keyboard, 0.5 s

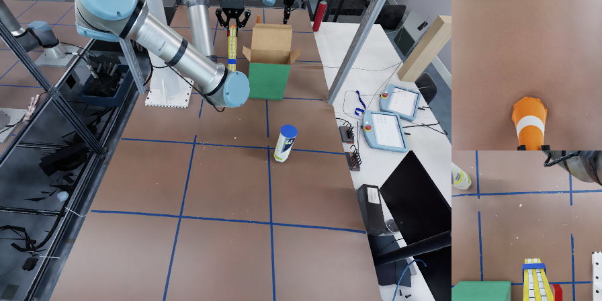R 27 504 944, 0 100 0, -100 0 9, 33. L 416 807 1669, 0 100 0, -8 0 -100, 21. Camera 995, 0 82 57, 100 0 0

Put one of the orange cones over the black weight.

R> x32 L> d7 r77 s90 x21
